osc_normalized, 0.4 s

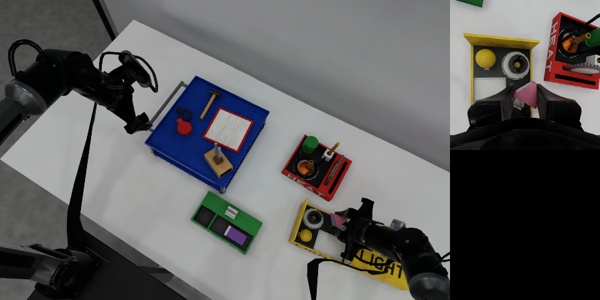R 420 -185 95, 21 39 -90, 96 11 27, 29. L 367 366 244, 31 -6 -95, 41 91 7, 97. Camera 167 1 835, 34 20 -92, 52 -86 0

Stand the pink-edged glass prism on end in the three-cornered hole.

[-0.001, -0.078, -0.106, -0.017, 0.000, -0.012, 1.00, 0.237, -0.113, -0.209, 0.010, 0.060, -0.411, -0.97]
